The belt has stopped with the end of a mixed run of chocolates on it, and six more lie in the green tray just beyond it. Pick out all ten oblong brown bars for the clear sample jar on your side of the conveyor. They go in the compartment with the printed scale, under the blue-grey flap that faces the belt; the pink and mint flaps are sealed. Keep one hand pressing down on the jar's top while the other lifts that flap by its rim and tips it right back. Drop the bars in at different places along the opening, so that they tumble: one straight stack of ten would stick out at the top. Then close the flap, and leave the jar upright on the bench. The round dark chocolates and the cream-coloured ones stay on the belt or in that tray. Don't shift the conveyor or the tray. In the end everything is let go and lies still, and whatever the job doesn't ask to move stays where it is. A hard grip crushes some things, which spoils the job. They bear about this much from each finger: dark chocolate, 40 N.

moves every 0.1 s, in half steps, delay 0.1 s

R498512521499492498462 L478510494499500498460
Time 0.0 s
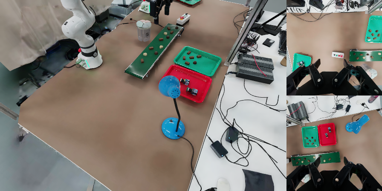C553 R516591431509600502441507420088e407548483 L632600644499600500448499415088e535549710

R496524542498484497462 L455520489499500498460
R491544583495464494465 L413538479496502495460
R486556607494450492475 L391548476495502494468
R485568622495438489486 L374558473493504490478
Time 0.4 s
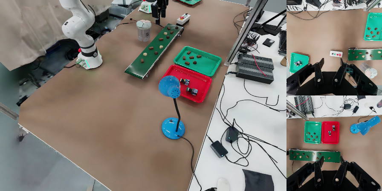C553 R515597443510599502458507410060e399546488 L620605641500600499447500415059e526546715

R487570618495428486495 L374558473493504490488
R487568615497420482500 L376556472492504489500
R487564615501418482500 L377556471492504489500
R486562614504416482500 L376558469492504489500
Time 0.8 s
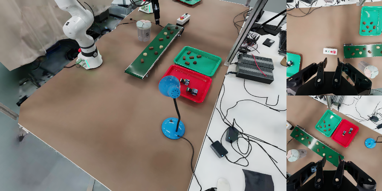C553 R513610468518598507513505401050e386544495 L594616635507600495443500418042e507545727

R489560607505416484500 L376558472492504489500
R491558603508416484500 L377556471491504487500
R489556604511416485500 L377554471491504487500
R488554603513416488500 L377556471491504487500
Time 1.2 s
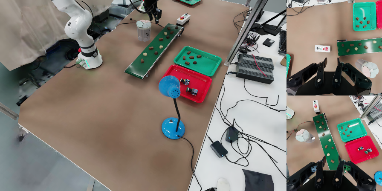C553 R510623491519595524570504429050e380545495 L568627628515598489440500420042e494548737

R491556603515414489500 L379556469490504490500
R493558606515414494500 L379556467490504490500
R492556607516414495500 L381554465490504490500
R492556612518416497500 L381556458490504490500
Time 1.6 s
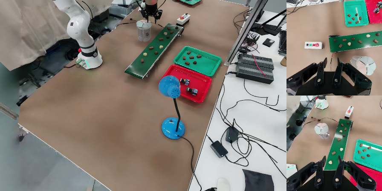C553 R507633511507592539597503478050e386544493 L546637623522596483438500422042e487552744

R494558614517416500500 L381556455490504490500
R497564616515420504500 L385556450491504491500
R500564619515424507500 L387558444494504492500
R503564616512434506500 L394556436494502492500
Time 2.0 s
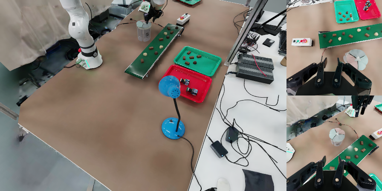C553 R505648538476586545589501546050e409548497 L517650613528593475434500425042e484552741

R504564614510442507500 L395556428495502494500
R511564611505464504500 L400554424
R516566607502482503500 L409552423
R512538558 L449530450499498498500
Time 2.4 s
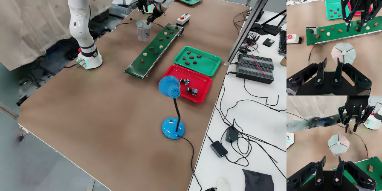C553 R505663563457582539568500574050e428557504 L495662599531591472433500426042e484550725

R507522537 L469520464
R511516529 L472520471
R507516530 L474514474
R505514516 L495504489
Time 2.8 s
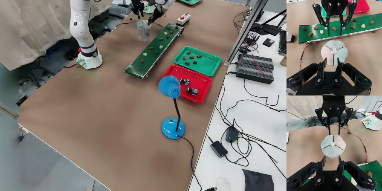C553 R507667570457582538566500575050e434561507 L487666592532591472433500426042e485551714

R504496495 L502500503
R501492494
hold
hold
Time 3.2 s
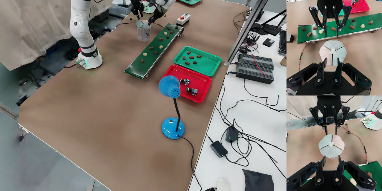C553 R507669572457582538566500575050e435562508 L487666591531591472433500426042e485551712

hold
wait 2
R501510494 L506508495500502500500
R500518490500502500500 L512516489500504500500
R503532488 L515520484498506501500
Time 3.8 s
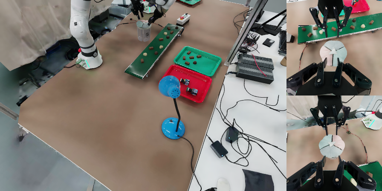C553 R507670572457582538567501575050e435562508 L487667590532591472433501426042e485551712

R505536489502504499500 L514520485498506501500
R501538494502506499500 L505518494
R496538495 L500518497
R494530502 L498514497
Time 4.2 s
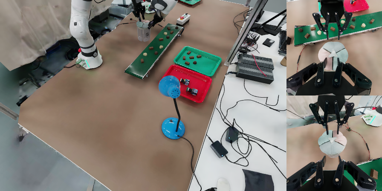C553 R507676570458582539569500573050e436563508 L490671589530591471431500428042e485552709

R496524508500502500500 L500510497
R499512506 L500506497
R500506503 L500506497
L500506497
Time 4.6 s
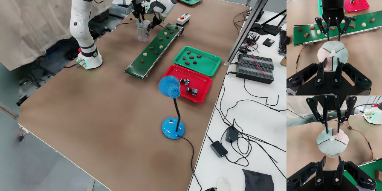C553 R506681570458582540569501572050e437564508 L490673588530591471430500428042e484552708

L500506497
L500506500
L500506500
L501506502
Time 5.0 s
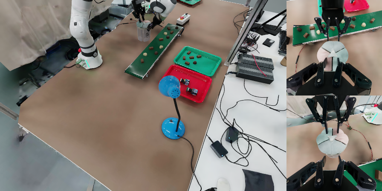C553 R506681570458582540570500572050e437564508 L489673588530591470430500428042e484552707

L501506502
L501506502
L501506502
L501506502
L501506502
L501506502
L501506502
L501506502
L502506503
L502506503
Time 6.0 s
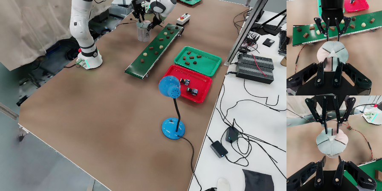C553 R506681570458582540570500572050e437564508 L489673588530591470430500428042e483553707

R495498506 L502506503
R488496511 L502506503
R490494510 L502506503
R492494503 L502506503
R495492504 L502506503
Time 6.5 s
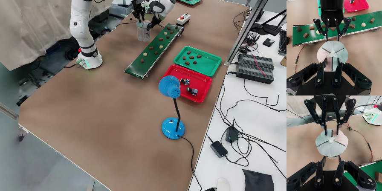C553 R505681571459582540569500572050e437563508 L489673588530591470430500428042e483553707

R495490504 L502506503
R494484505 L502506503
R492480506 L502506503
R492474506 L502506503
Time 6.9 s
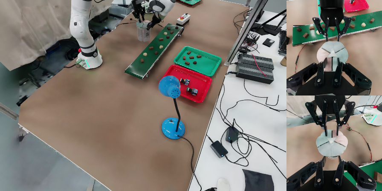C553 R505679571459582540570500572050e436563508 L489673588530591470430500428042e483553707

R494472502502498503500 L502506503
R491466504506498508500 L502506503
R485462511510500510500 L502506503
R480464520511500512500 L502506503
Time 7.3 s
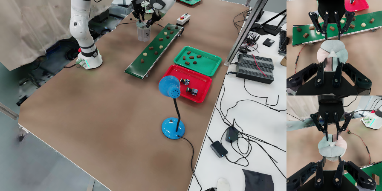C553 R503673573456579542569500572050e435561507 L489673588530591470430500428042e483553707

R474468522512500513500 L502506503
R470476524513500515500 L502506503
R472482526513500515500 L502506503
R473494524511500512500 L502506503
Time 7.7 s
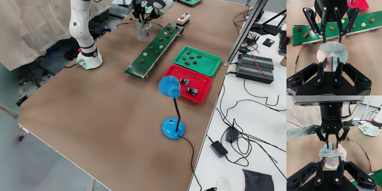C553 R499668577450572548569500572050e434561506 L489673588530591470430500428042e483553707

R478498524507500507500 L502506503
R483500515505500504500 L502506503
R489500508504500505500 L502506503
R496500501 L502506503
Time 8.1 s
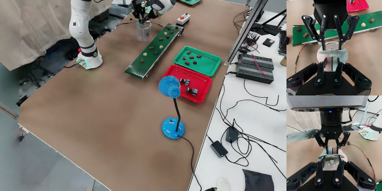C553 R494667582445565553569500572050e435562506 L489673588530591470430500428042e483553707

L502506503
R517494483 L502506503
R534492468 L502506503
R565502433496512498500 L502506503
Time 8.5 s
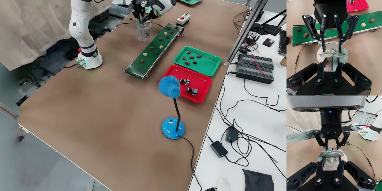C553 R496667581445564553570500572050e436562505 L489673588530591470430500428042e483553707

R585516413495526496500 L502506503
R587528409489554491500 L502506503
R582532418483576490500 L502506503
R565536430477586489500 L505488521
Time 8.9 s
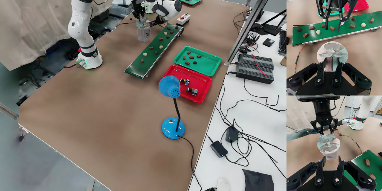C553 R514670563465570562587501549050e437562501 L489673588530591470430500428042e484552708

R559530438477584492500 L511470539
R559532442478584496500 L522462544501514502500
R531520468487548499500 L538470542505528504500
R528518467486548501500 L555478544506536505500
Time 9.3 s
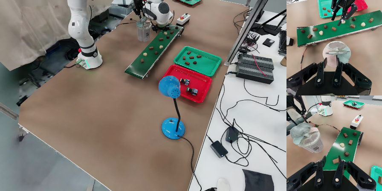C553 R527677550505580559600500492050e427555500 L493668594529591469426501433042e489549715

R524506478492534503500 L546478543506534508500
R532518459484550502500 L549482524507544507500
R514510482492534506500 L539496506508542504500
R536516461485550503500 L551506495510544507500
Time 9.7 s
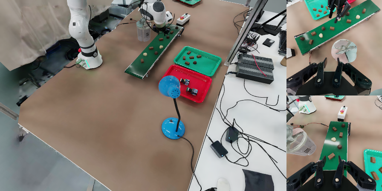C553 R533679544520585549593500462050e426555502 L503664601517593468410501457042e495547724

R518512480493536507500 L539506496506542505500
R533516464486544505500 L538510477509554506500
R518512480493534507500 L521512475508544501500
R531514465488544507500 L527520456514550505500
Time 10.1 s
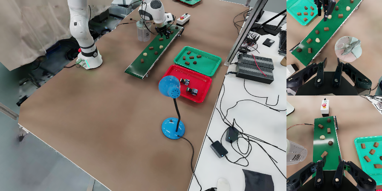C553 R538682538529589536577501436050e427556504 L511667599504596471401501489042e504545719

R522514476493538507500 L519510469508540501500
R534516465490546510500 L523516454511554502500
R524514475494538509500 L510512470508540497500
R535514463491546511500 L516518451513550501500
